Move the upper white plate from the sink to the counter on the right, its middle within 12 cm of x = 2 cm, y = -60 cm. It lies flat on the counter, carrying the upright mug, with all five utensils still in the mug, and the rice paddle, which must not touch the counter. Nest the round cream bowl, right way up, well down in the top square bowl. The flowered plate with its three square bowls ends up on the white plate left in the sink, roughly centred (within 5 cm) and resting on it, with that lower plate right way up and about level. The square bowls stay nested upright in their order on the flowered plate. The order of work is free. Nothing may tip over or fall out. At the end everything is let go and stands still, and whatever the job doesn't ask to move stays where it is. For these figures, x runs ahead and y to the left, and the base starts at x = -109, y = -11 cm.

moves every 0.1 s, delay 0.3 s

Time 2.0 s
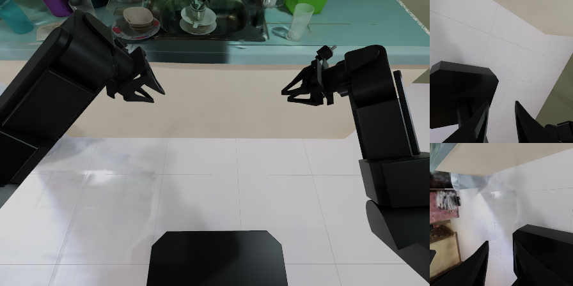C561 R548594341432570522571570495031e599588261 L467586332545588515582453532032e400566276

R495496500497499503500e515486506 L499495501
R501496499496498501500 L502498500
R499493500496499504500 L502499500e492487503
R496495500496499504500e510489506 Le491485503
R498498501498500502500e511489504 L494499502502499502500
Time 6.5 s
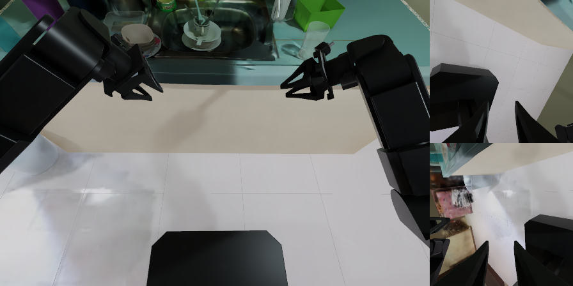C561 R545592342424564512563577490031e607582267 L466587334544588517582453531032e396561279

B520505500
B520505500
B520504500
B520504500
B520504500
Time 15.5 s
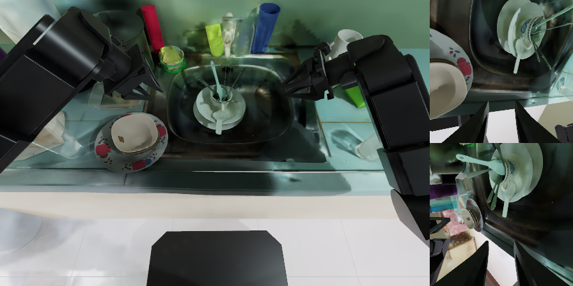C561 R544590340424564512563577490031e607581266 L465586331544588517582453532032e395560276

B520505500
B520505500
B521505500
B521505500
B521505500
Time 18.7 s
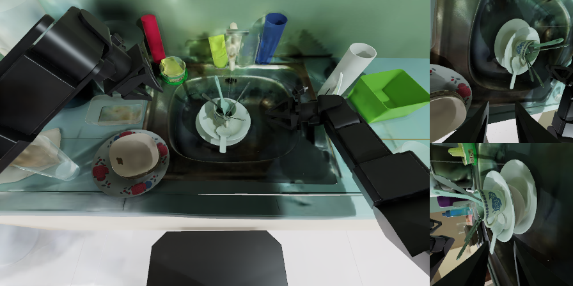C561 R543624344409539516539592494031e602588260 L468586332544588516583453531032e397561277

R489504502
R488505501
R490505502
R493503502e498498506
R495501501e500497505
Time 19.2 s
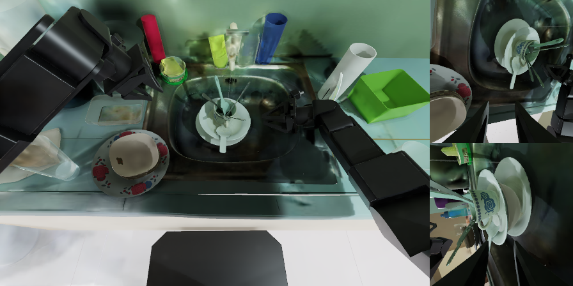C561 R541627344409539516538592493031e601588262 L468586332544588516583453531032e397561277

R497500500
R500499501
hold
hold
hold
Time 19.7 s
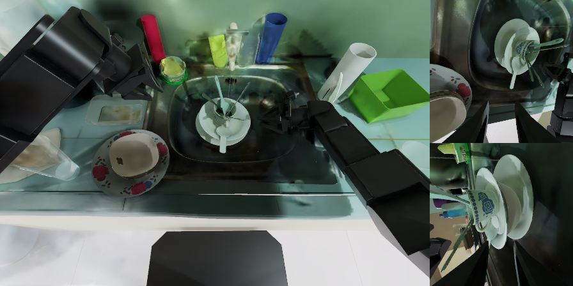C561 R539629344409539515538592493031e600588263 L468586332544588516583453531032e397561277

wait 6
R495505501
R490510503
R485513503
R480514503
R478511501
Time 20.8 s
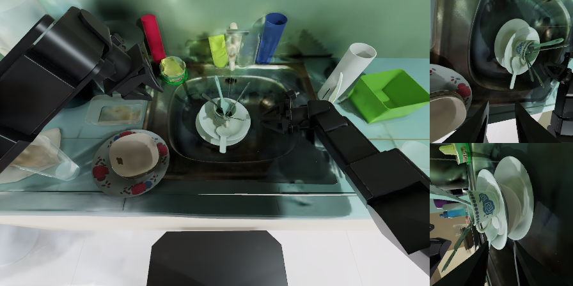C561 R539629344409539516538592494031e600588263 L468586332544588516583453531032e397561277

R481509502
R483507501
R483507501
R486504500500499500485
R491502499500499500485
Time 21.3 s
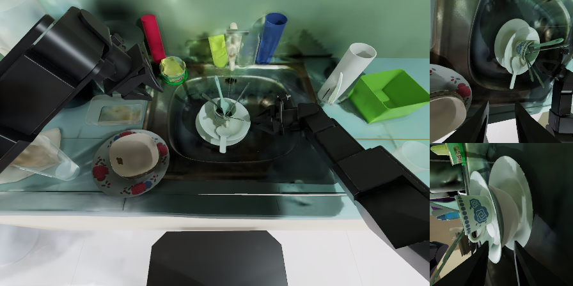C561 R533634346409539516538592493031e595589266 L468586332544588516583453531032e397561277

R494501500500499500492
R495501500
R495501500
R494501499
R495501499500499500484
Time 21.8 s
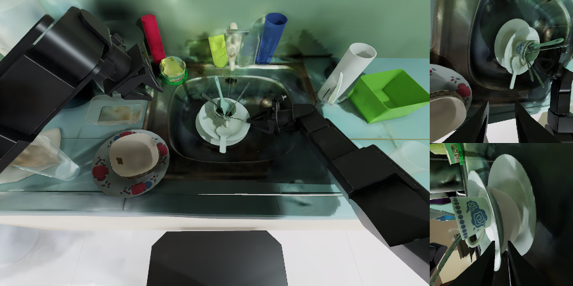C561 R531635347409539516538592493016e593589267 L468586332544588516583453531032e397561277

R497501499500499500484
R499501500500500500495
hold
hold
hold
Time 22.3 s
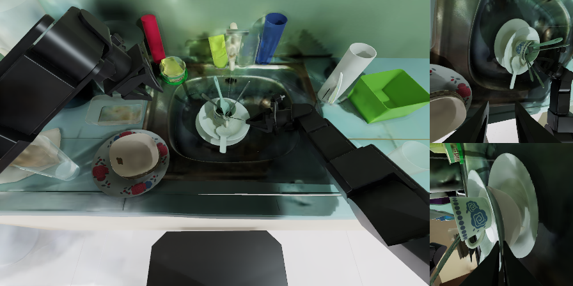C561 R530635346409539516538592493004e593589268 L468586332544588516583453531032e397561277

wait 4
R500496499500500498497
R500491499499500496497
R500484498500499495497
R501477498501499495497
R503470497503499497497
R501465495505498499497
R499466494505498501497
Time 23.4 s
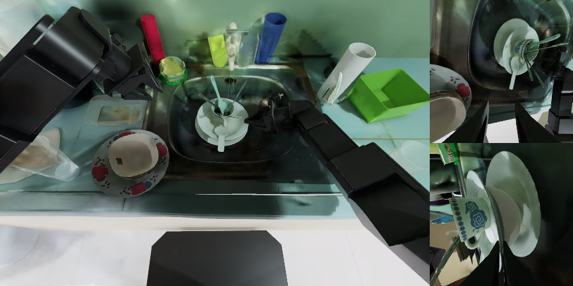C561 R529633346412545514544589488004e594589267 L468586332544588516583453531032e397561277

R498466496505498502497
R499474498504499503497
R501481501504500503497
R502486502503500502497
R503487502503500502497
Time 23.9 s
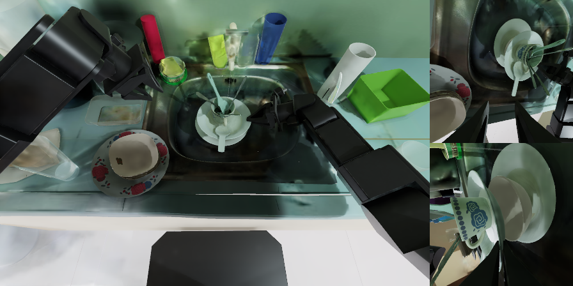C561 R529626343414548513547587489004e598588265 L468586332544588516583453531032e397561277

R502486503503500502497
R502486503503500502497
R502489503503500501497
R501494502
R500496501
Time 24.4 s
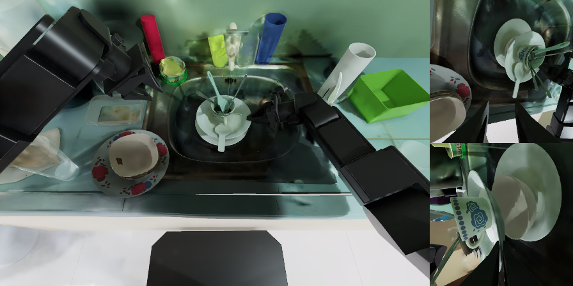C561 R529623343413547514546588490004e599588264 L468586332544588516583453531032e397561277

R500498501
hold
hold
hold
R505494498
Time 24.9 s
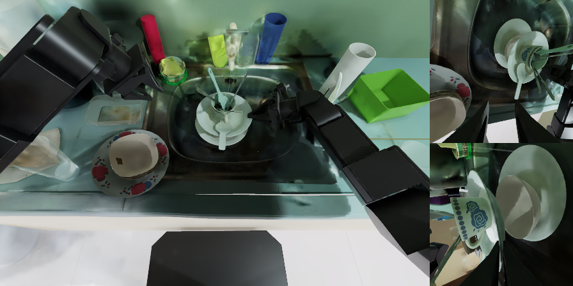C561 R529622343413547514546589492004e600588263 L468586332544588516583453531032e397561277

R509489496500502500497
R516479493501503500497
R519476487500503500497 Le496491503
R513483489 Le495489503
R512481490502501500497 L494497503
R515479488500503501497 L496492505
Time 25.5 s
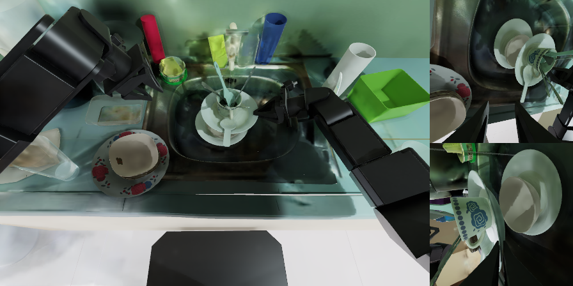C561 R535615341413547517545588488004e604587260 L469587331546587515582451531032e397560277

R515477487 L500496503
R520476489501503499497 L500498501
R520475489500504500497
R516477487
R518478488501503499497 Le497494502
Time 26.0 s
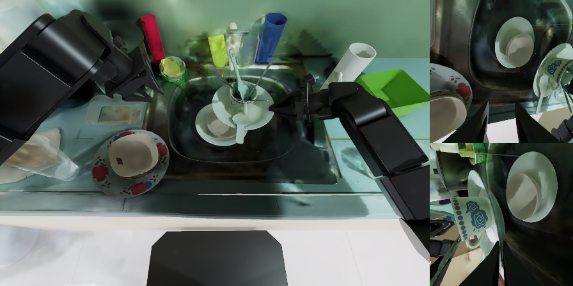C561 R542605337414546521545589487004e611584254 L468587331544588516583453531032e396559278

R521478487500504499497e512496482 Le497494502
R520480488501503499497e510497483 L498501501
R521483489501504500497 L500502499
R524484488500505500497 L501503499
R531487486500506499497 L501503499
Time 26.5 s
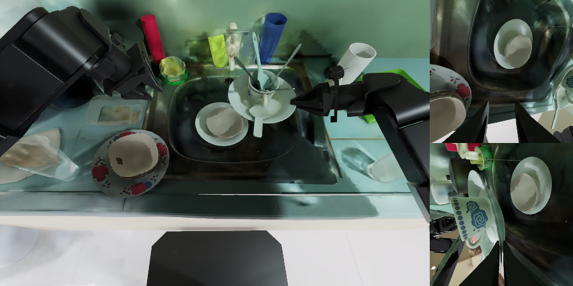C561 R553592332416546528544589485004e619580246 L467586332544588517582453531032e395557278

R533490487500507499497 L501502499
R534493487500508499497
R534496487499508499497
R535500488499508499497
R536502489499509500497
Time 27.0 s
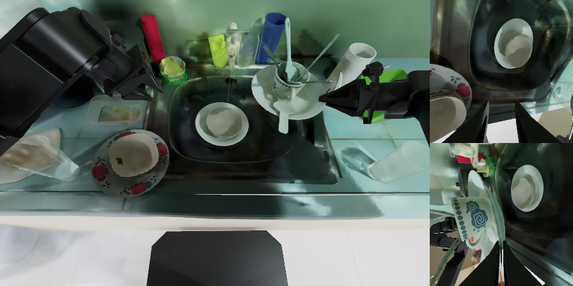C561 R565585327418546535542589482004e625577237 L468587332544588516583453531032e395557278

R537504489499509500497
R537504489499509499497
R538504489499509499497e500500474
R539504489499510499497e498501475
R539506490499511500497
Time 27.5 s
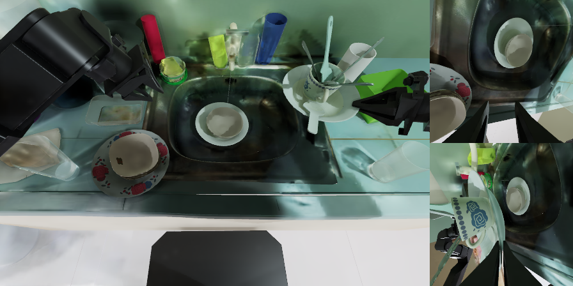C561 R584583321424546547538589475004e629574223 L468587332544588516583453531032e395557278

R539508490498510501497
R540509490498510501497
R541509490498511501497
R541508489497511501497
R540508488498510501497
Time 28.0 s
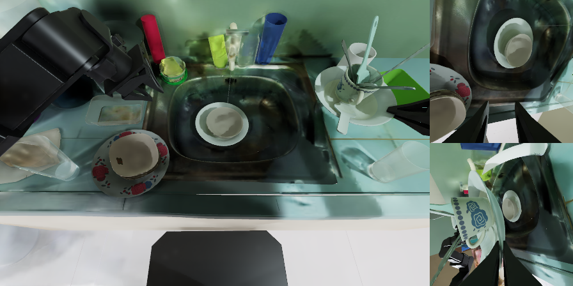C561 R600582316432545558536589472004e629573212 L468586332544588516583453531032e395557278

R541508488498510501497
R541508488497510501497
R542508488498511501497
R542508488498511501497e497500488
R542508488498511501497
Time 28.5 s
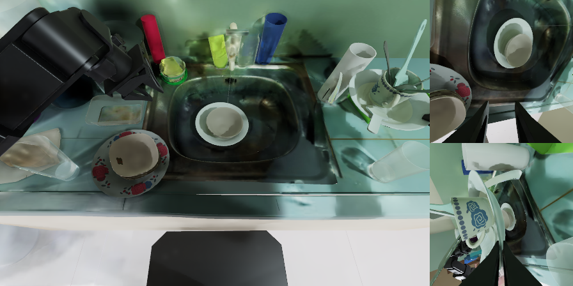C561 R618582311442546567531589466004e628572205 L468586332544588516583453531032e395557278

R542509488498511500497
R542510486497510501497
R542511486497510501497
R543511486497511501497
R544509486497511500497
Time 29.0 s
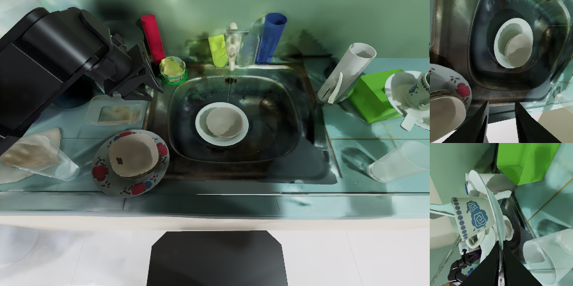C561 R633581307451545575526589463004e628571200 L468586332544588516583453531032e395557278

R543508486498511500497
R543506486498511500497
R544506486497511500497 L505508502499500501500
R544506485497510500497 L510516504499500502500
R544506486498510500497 L518524507499500503500
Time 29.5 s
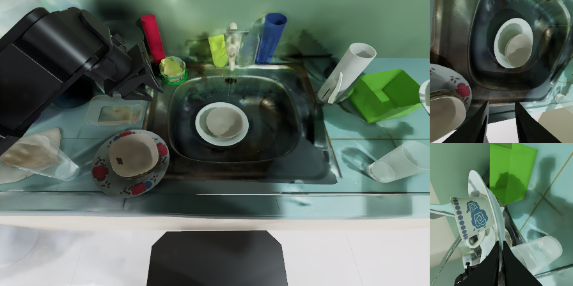C561 R652583301463544582518590460004e627570197 L468586332544588516583453531032e396557279

R544507485498511500497 L525529508498501502500
R541515486497510500497 L530533505497502502500
R538521487497509500497 L526534506498500503500
R528531490497507501497 L525535504497500502500
R519538493498505501497 L526537502496501502500
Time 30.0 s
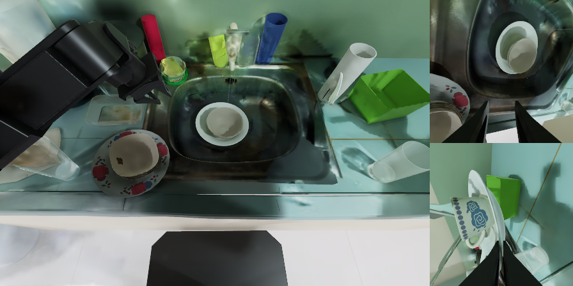C561 R667584297474544586513590457004e628568197 L472594335540590517585457531032e400559282

R509544496498503502497 L525539502496501503500
R505548495497502503497 L525538502496500503500
R502550495497502503497 L525538502496500503500
R502548495497502502497 L524537501496500502500
R502532496497502502497 L517528498496500501500
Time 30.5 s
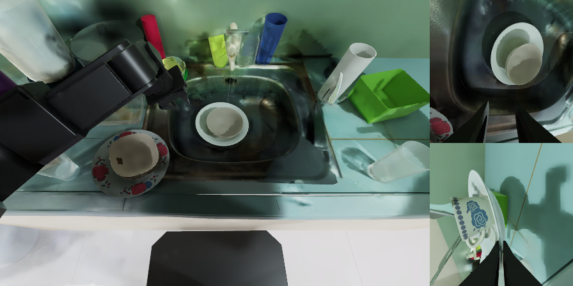C561 R676597295480544587512590457004e628570200 L482608341534593517587462531032e412565287

R503528496497502502497 L514526496497500501500
R503525497 L513525497
R502528497497501501497 L516526495497501501500
R500527495497501502497 L515524493497501501500
R500523495497501502497 L512520495
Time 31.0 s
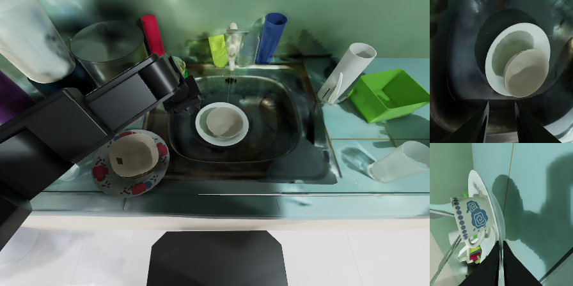C561 R676610294481545587511590457004e626574203 L488617344531594516588465532032e420569289

R501518497 L510518494
R501515497 L510518493
R501514497 L510517493
R500515497 L510516493
R500516497 L510516493
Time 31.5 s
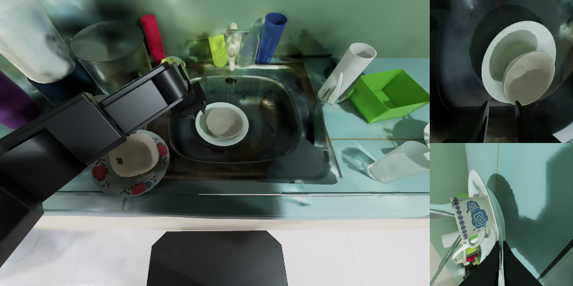C561 R676617294481545587510589456004e625575205 L490623345530594515589467532032e423571290

R500514497 L510514493
R500512496 L509511493
R500509496 L508509493
R499509497 L508508493
R499509497 L508508493
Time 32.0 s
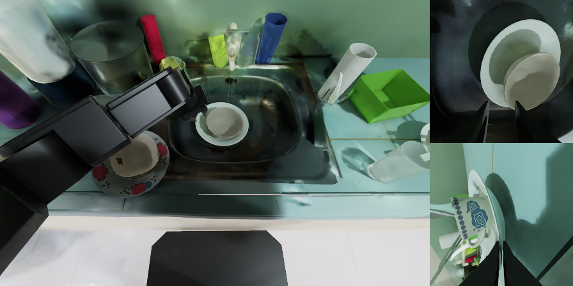C561 R677619294481545587509589456004e625576207 L491626345530594515589467532032e425572289

R499509497 L508508493
R500507497 L507506494
R500503499 L503503497
hold
hold
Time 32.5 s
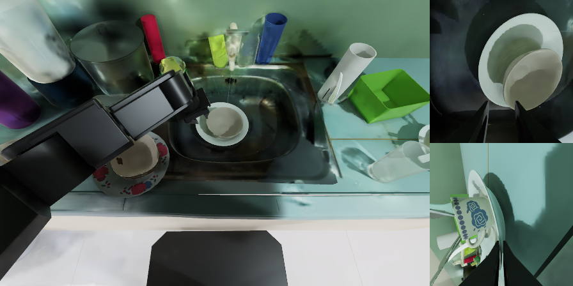C561 R676621293481547586509589454004e625576207 L493628343530594513589467532032e426573289

R500503500
R500506500
R500507500
R500508499
R500509499
R500509498
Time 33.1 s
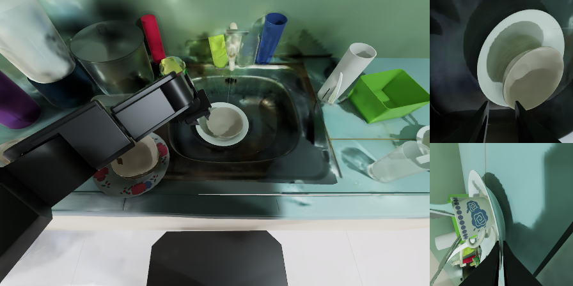C561 R676622294481546586509589454004e625576207 L493628343530594513589467532032e426574289

R500511497
R500500500500500500497
hold
hold
R500502499
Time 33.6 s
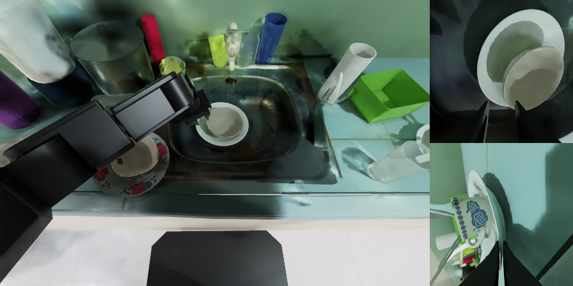C561 R677622295481545587510589457004e625576209 L493628343530594513589467532032e426574289

R499502499
R500501498500500499521 L503506501
R500501499500500499521 L507512501500500499500
R500502499500500500516 L508517500
R500503498 L506517500
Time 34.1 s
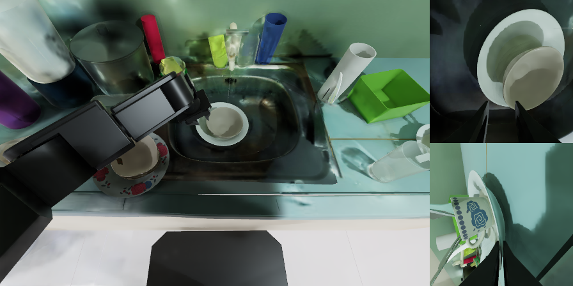C561 R677622295481544588510590457007e625576209 L494629343530594514589467531032e427574288

R502501489 L503515502
R504497482 L502514503
R505493475 L501514503
R506489475 L501514502
R505482478 L500509502500499500485
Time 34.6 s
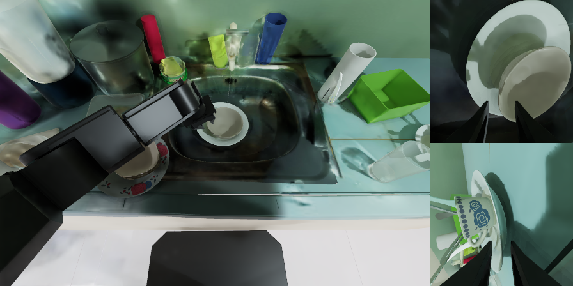C561 R677621294481544588510590457023e625576208 L497635343531594513589466531032e430577288

R505477480 L500504501500499500485
R504466488 L498501501500499500475
R503460494 L499500501501500500485
R502457499501498498500
R500457500501498498500
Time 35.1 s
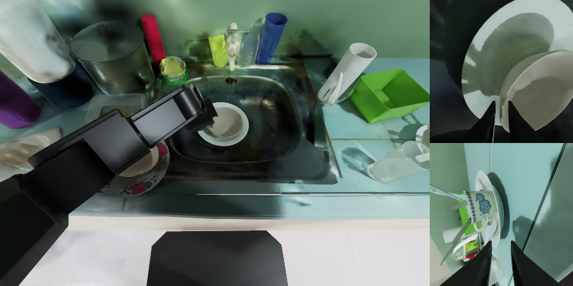C561 R679614281482545587508589455023e625573198 L498639344531594513589466532005e433578287

R498458499501498498500
R497458498501498498500
R489460501501496498500
R482461503502494498500
R480469504502493498500 L498501500
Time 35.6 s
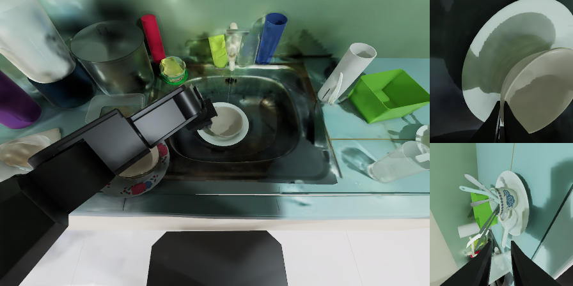C561 R680596280481545587508589455023e626567191 L498639344531594514589466532004e433578287

R477478505501493499500e501492491 L498494500
R473483506501492500500 L499487500499500499497
R467487507500490499500 L502472501
R465490509501490499500 L500460504501500497497
R468496507501491500500 L495451508503501497497
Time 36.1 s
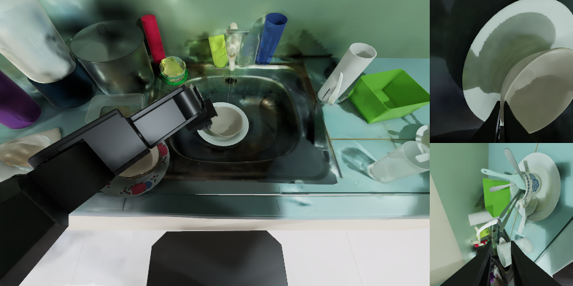C561 R670583282472544585513590458023e627564187 L499638343531594512588466532004e432578288

R471501506500492501500 L490447511504501497497
R474505504500494501500 L489449509504501498497
R474504504500494501500 L486453505503500499497
R475503504500494502500 L484455502503501499497e480483504
R476502504500494501500 L481455502504501499497e478482502
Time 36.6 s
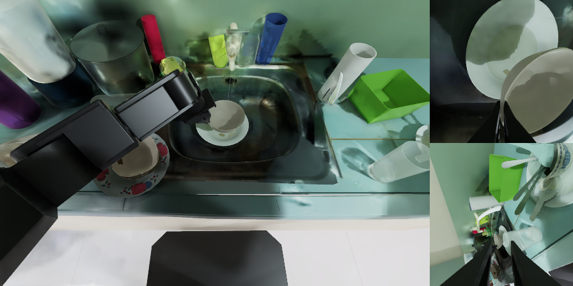C561 R658579286462543582520590461023e627563186 L497625341534594510587465534004e427574289

R482502502500496501500 L485466503504500499497
R481503502500495501500 L485464503504501499497
R479503503501495502500 L483461501
R476503505501494502500 L478456502504501500497
R482503503500496501500 L483465504504500500497
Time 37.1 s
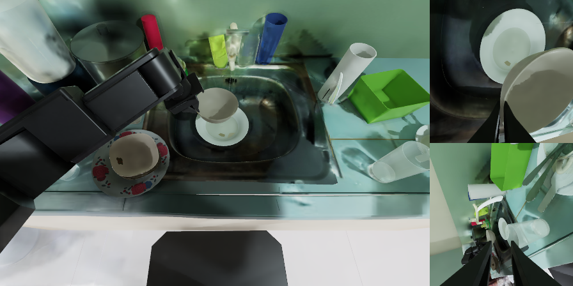C561 R648579288455544578523590463023e626564186 L489609338535593510587464534004e418567290

R483501503500496501500 L485466501503501500497
R482500504501495501500 L485465496
R481501504501495501500 L479459500504500501497
R487501503501497501500 L483468502504500501497
R492500502 L489475500503501500497
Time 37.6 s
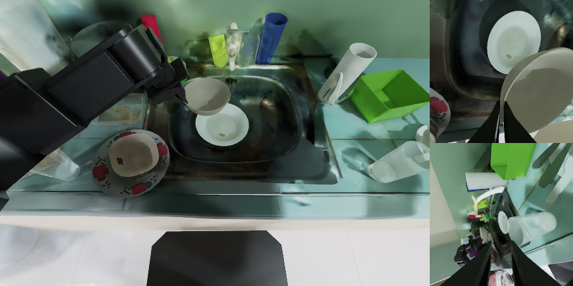C561 R640580289449544574525590464023e626564186 L482596336536593509587463534004e410559290

R496501501 L491478498
R496501500 L488475500
R497502500 L489477502503501501497
R497502500 L491481501
R498501500 L494485500e491481501
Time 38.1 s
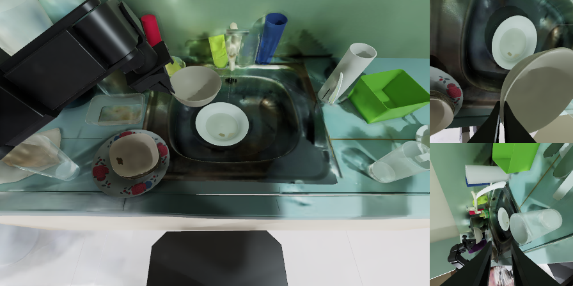C561 R637579290447544573526590465023e626565186 L476587335536593511586463534004e404553290

L494486500e491481501
L491484504503500502497
L492484503
L493486501
L494488501
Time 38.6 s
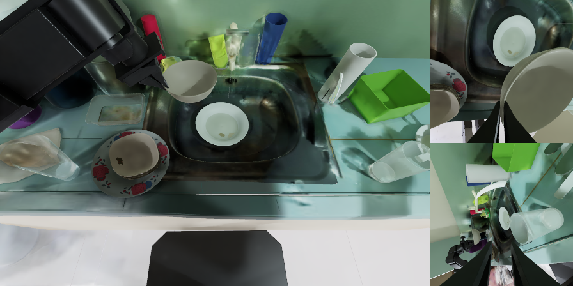C561 R637580290447543573525590466023e625565186 L473581335536593512587462533004e401547289

L496491502
L498492501
L498493501
L498493501
L498493501
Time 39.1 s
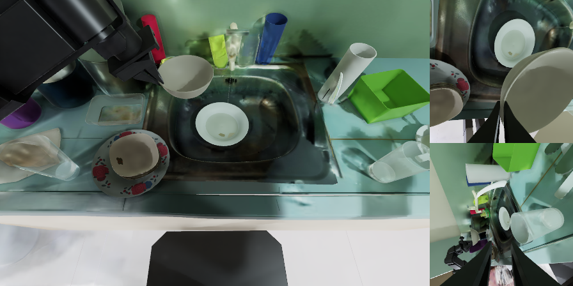C561 R637580290447543573525590466023e625565186 L472579334536593512587463533004e399544289

L498494502
L499497501
hold
hold
hold
hold
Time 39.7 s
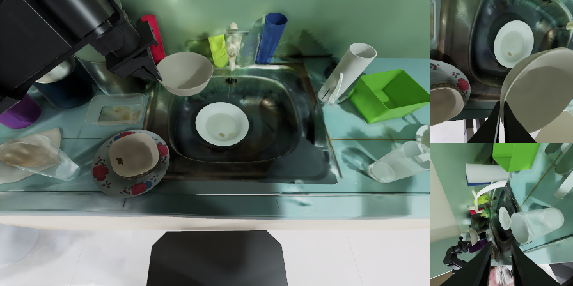C561 R637580290447543573525590466023e625565186 L471578335535593513587463532004e399543289

R490500503500497500500
R480500506500494501500
R468501508500491501500
R464501509500490500500
R461500509501490500500
R462500510501489500500
R462500509500489500500
R463500509500490500500e502507515
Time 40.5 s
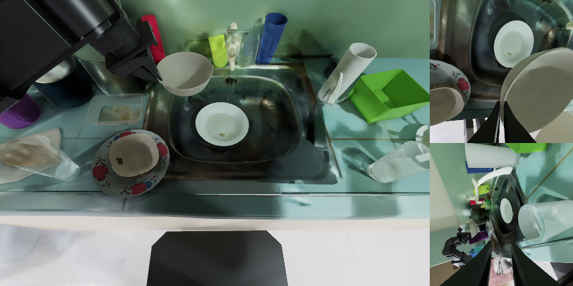C561 R623579294437541566528591470023e626567189 L471578335535593513587463532004e399543289

R462499509500489500500e501508516
R463499510501489499500
R463502509500490499500
R463502509500490499500
R463501509500490499500
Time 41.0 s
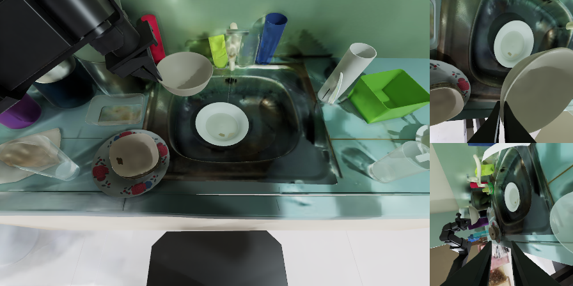C561 R605579298426539555531592477023e627570196 L471578335535593513587463532004e399543289

R464501509500490499500
R465501508500489498500
R465501508500489498500
R466503508500490498500e500507525
R466504507500491499500e497510525
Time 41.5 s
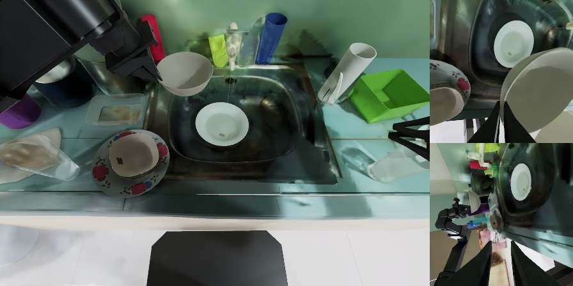C561 R586579303417537541533593483023e627573205 L471578335535593513587463532004e399543289

R464505507501492501500
R462508505500492501500
R463509505500492500500
R464509505500492500500
R464511504500492501500
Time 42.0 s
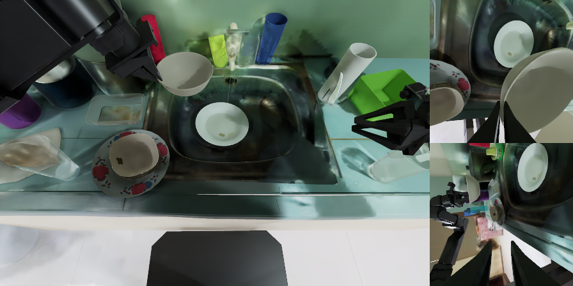C561 R569580306411536529534593488023e626577218 L471578335535593513587463532004e399543289

R464513503500493501500
R465514503499494501500
R466515504499494501500
R467517504499495501500e489509519
R468520504498496502500e488509517
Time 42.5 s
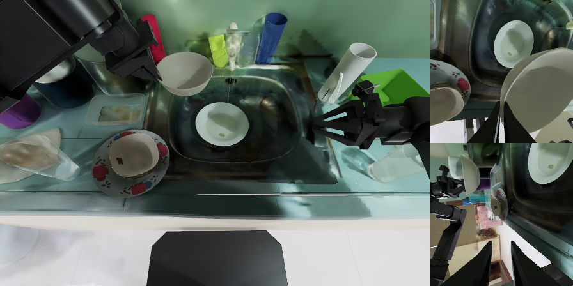C561 R550584308408534517534594494023e621583228 L471578335535593513587463532004e399543289

R469522502498495501500
R468522504498495501500
R468521504498496501500
R469522504498496501500
R469522503498495501500
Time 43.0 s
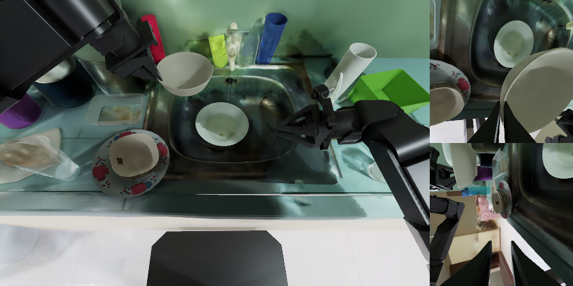C561 R533590309405530507530595498023e614588237 L471578335535593513587463532004e399543289

R468523504498496501500
R468523504498496501500
R468523503497496501500
R468523504498496500500
R468523504498496500500
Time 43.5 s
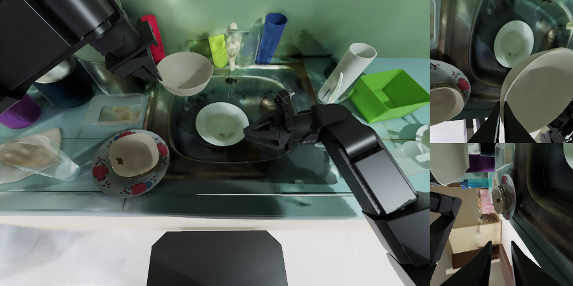C561 R518596309404527500527596501023e604594243 L471578335535593513587463532004e399543289

R468524503498495500500
R468525503498495500500
R468526503497496500500
R469525502497497500500
R482520501497498499500
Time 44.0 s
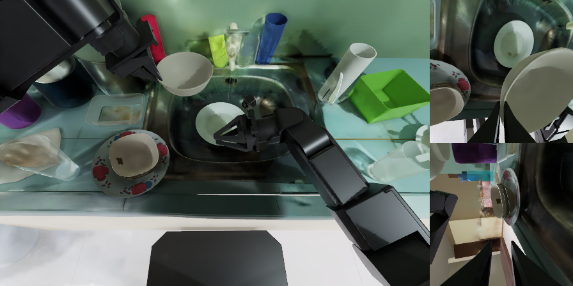C561 R499603310403523491523597504023e591598250 L471578335535593513587463532004e399543289

R486520500498499498500
R487519501
R484520499498499498500
R486516498
R491516500
